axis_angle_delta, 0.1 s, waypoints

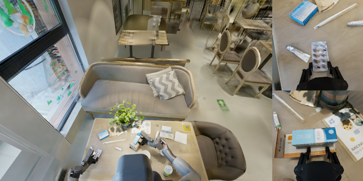R 452 -52 67, 45 56 -70, 78 -62 0, 45. L 319 394 40, 62 -27 -73, -39 -92 0, 44. Camera -54 9 1356, 69 -2 -73, -4 -100 0

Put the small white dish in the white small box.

right position: -0.2 -0.1 -0.5; rotation: -0.73 0.58 -0.35 0.8; gripper: 4.4
left position: 0.1 -3.7 2.9; rotation: 0.16 -0.61 -0.77 0.9; gripper: 3.7
